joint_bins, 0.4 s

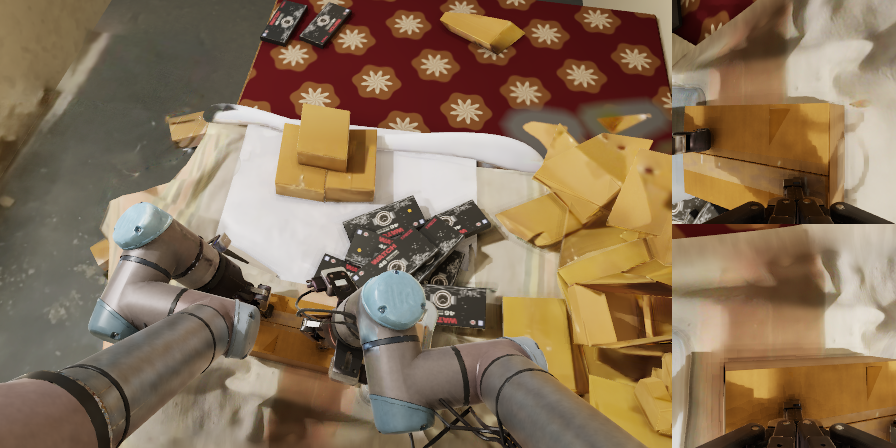R joints 102 -83 140 -154 -72 23, 342 54 71, 5 33 -94, 14 93 33, 0. L joints 80 -78 135 -148 -121 -1, 395 166 71, -8 -50 -86, 13 85 -51, 0. Camera 113 15 940, 48 3 -88, 7 -100 0

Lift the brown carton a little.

147 113 132 125 107 147 116 113 123 105 168 147 116 116
